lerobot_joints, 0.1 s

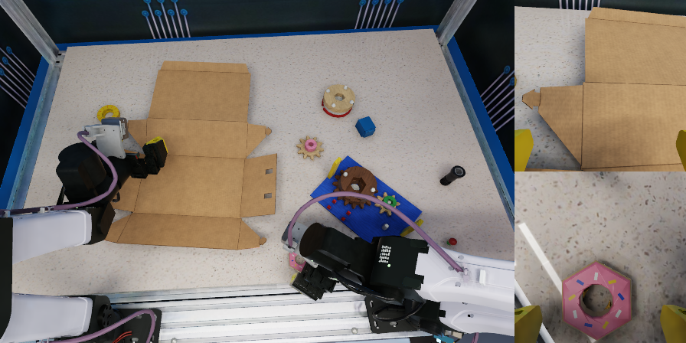R joints 63 64 24 -24 3 7, 106 -94 23, 23 38 -90, 84 -53 -1, 77. L joints 2 89 21 46 12 -4, 378 262 82, 90 -23 -37, -19 -97 14, 93. Camera -1 6 696, 42 -1 -91, -5 -100 -1
{"right_j1.pos": 63.4, "right_j2.pos": 64.4, "right_j3.pos": 24.5, "right_j4.pos": -23.9, "right_j5.pos": 2.9, "right_j6.pos": 7.3, "right_grip.pos": 83, "left_j1.pos": 2.1, "left_j2.pos": 88.8, "left_j3.pos": 20.7, "left_j4.pos": 45.7, "left_j5.pos": 11.9, "left_j6.pos": -3.9, "left_grip.pos": 100}

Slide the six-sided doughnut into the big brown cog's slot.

{"right_j1.pos": 64.0, "right_j2.pos": 65.5, "right_j3.pos": 23.7, "right_j4.pos": -23.6, "right_j5.pos": 3.0, "right_j6.pos": 7.4, "right_grip.pos": 82, "left_j1.pos": 2.1, "left_j2.pos": 88.8, "left_j3.pos": 20.7, "left_j4.pos": 45.7, "left_j5.pos": 11.9, "left_j6.pos": -3.9, "left_grip.pos": 100}
